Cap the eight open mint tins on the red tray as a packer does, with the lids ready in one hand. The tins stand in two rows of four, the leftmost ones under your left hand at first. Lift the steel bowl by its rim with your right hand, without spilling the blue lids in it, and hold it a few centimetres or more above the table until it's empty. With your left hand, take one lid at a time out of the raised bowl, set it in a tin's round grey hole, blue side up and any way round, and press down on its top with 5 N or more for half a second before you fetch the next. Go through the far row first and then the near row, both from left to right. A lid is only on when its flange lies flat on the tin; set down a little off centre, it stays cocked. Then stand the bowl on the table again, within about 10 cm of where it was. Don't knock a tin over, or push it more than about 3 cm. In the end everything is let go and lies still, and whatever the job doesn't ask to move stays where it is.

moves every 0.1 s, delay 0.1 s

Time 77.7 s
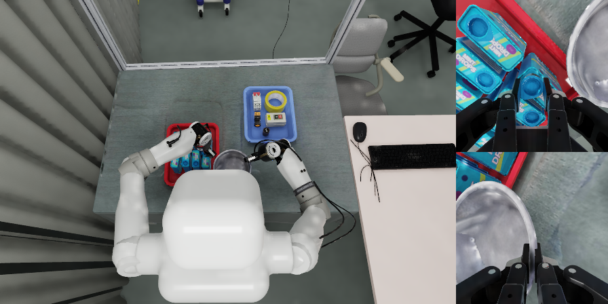C569 R518793354442581507573548550008e575745291 L475788361504600506430499572030e422721318

L498500502
L499500501
hold
hold
L499503500
L499504500
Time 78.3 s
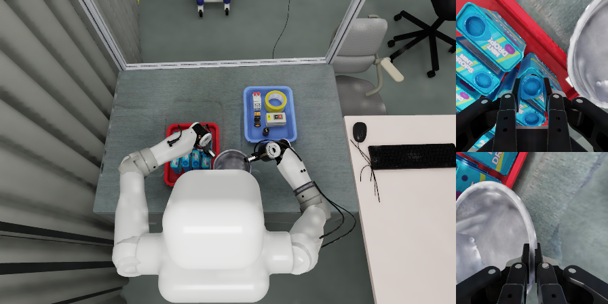C569 R518793354442581507573548550008e575745291 L474789361504600506430498572030e422720319

L500505499
L500505499
L502504500
L503503502
L502502501506500494500
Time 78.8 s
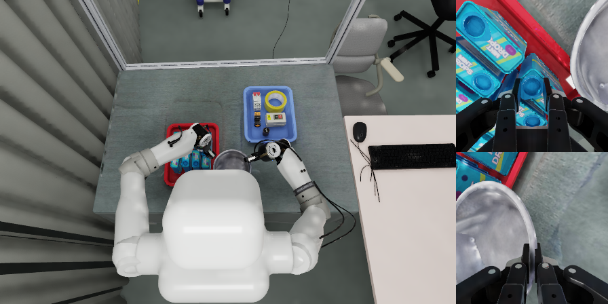C569 R518793354442581507573548550008e575745291 L474790361503600506430498571030e422721318

L501502499512500488500
L496502497506499492500
L496502497e493498499
hold
hold
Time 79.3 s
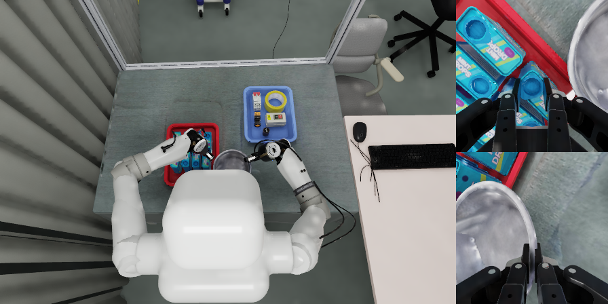C569 R518793354442581507573548550008e575745291 L475791361514598516430499571030e416722316

hold
L499500500500500500514
L500500500500500500505
L500496500
L500492500
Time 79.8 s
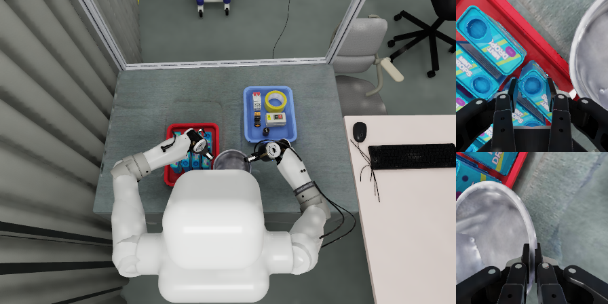C569 R518793354442581507573548550008e575745291 L475791361514598516430499571037e416722316

L501494502501500500474
L503498504501500500474
L503502503500500500485
L502503501
L499505499
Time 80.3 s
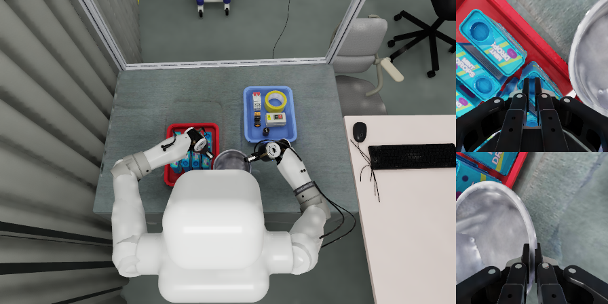C569 R518793354442581507573548550008e575745291 L475790362514598516429498571009e416721316

L497508497
L498506497
L498505497
L498505497
L498505497
L498505497
L498505497
L498505497
L498505497
L498505497
L498505497
L498505497
L498505497
R512501498 L499501499
R524503495 L501497500
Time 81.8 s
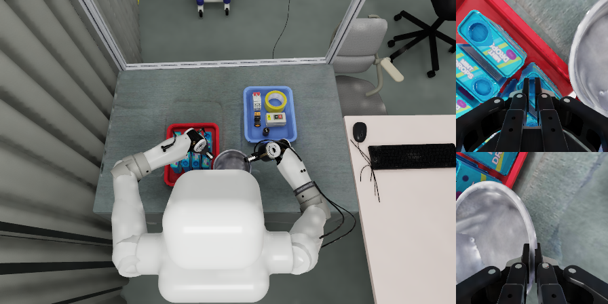C569 R518793354442581507573548550008e575745291 L475790362514597517430498571009e416722316

R538506493499501499493 L501481500
R544507491 L501467501
R546509491 L484461503501500499518
R545510491498501500493 L466462502501500500518
R532515493 L451469502501500500537
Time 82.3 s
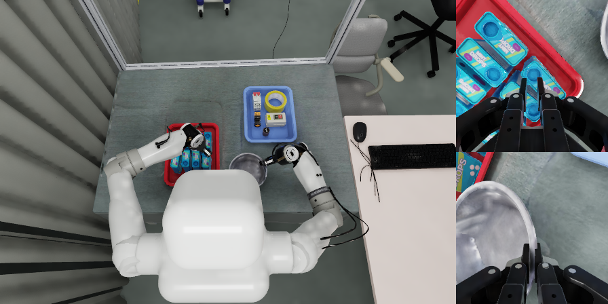C569 R536795351442581507572548550008e585742286 L474780361514598515430499571016e412717317

R520521496 L447474502501500500528
R508522497 L444478501501499500540
R502520498 L446478501501499500527
R499514499 L457483501500499500527
R499508500 L470487501501499500514
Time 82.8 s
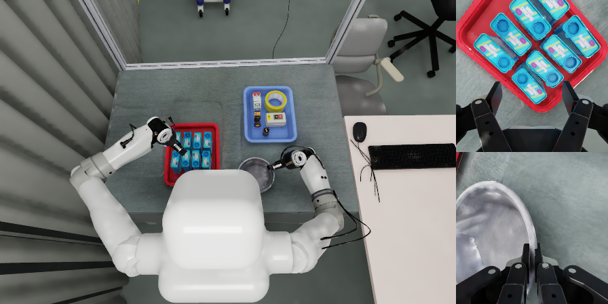C569 R545804349442581506573549549008e586742285 L447767361514598516430499572074e392708308

R499503500 L485493501501500500508
L496497501
L501498501
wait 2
R500500500500500500518
R500500500500500500518
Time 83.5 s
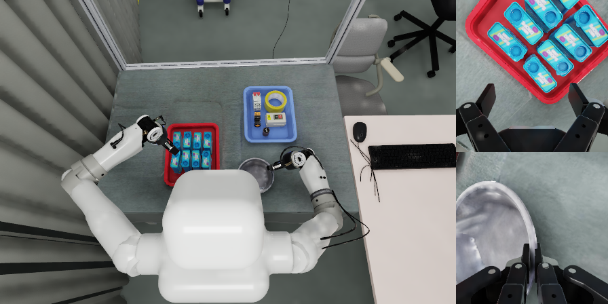C569 R545806349442581506573549548009e585742285 L439764361514598516430498572088e387705305

R500500500500500500513
hold
hold
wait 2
R507491499
R513481498
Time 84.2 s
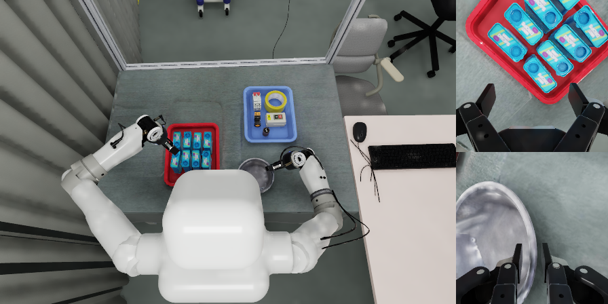C569 R545806349442581506572549549024e586742285 L440764361514598516430498572088e387705305

R520475499500500499507
R520473498500500499507
R520465499501501500540
R520459498500501500539
R517466499500500499540
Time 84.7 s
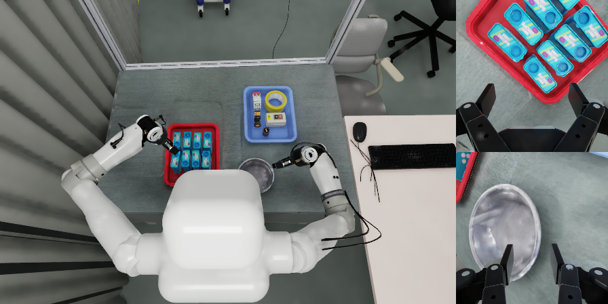C569 R553790348441581505572549549052e593737282 L440764361514598516430498572088e387705305

R513474500501500499527
R506486500501500500515
R503495501500501500505e506492500
Re504494501
R503499500
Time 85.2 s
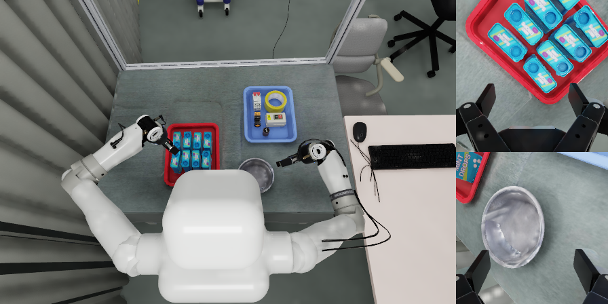C569 R557782347442581506573549548088e598732281 L440764361514598516430498572088e387705305

hold
hold
hold
hold
hold
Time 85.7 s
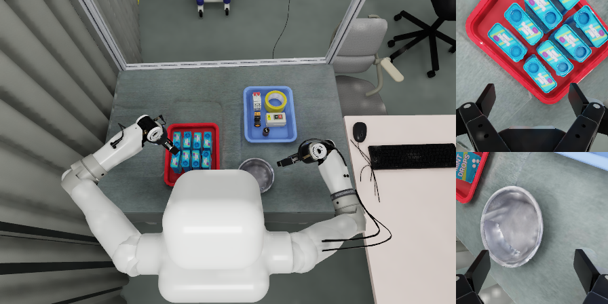C569 R557782348442581506573549548088e599732281 L440764361514598516430498572088e387705305

hold
hold
hold
hold
hold
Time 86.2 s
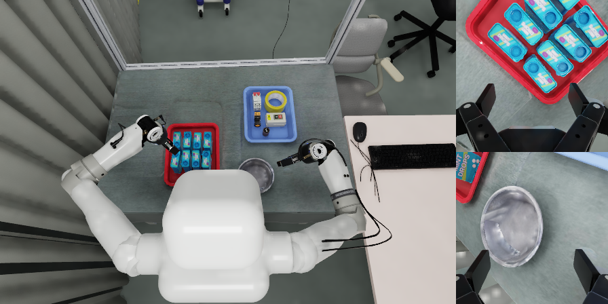C569 R557781348442581506573549548088e599732281 L440764361514598516430498572088e387705305

hold
hold
hold
hold
hold
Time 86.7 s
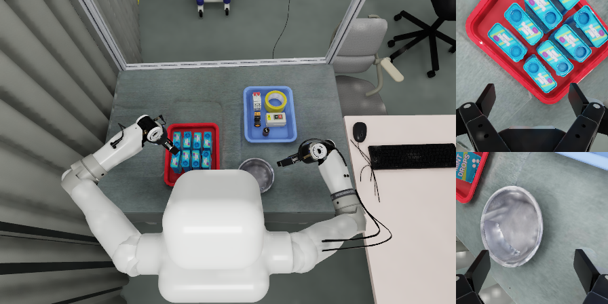C569 R557782348442581506573549548088e599732281 L440764361514598516430498572088e387705305

done
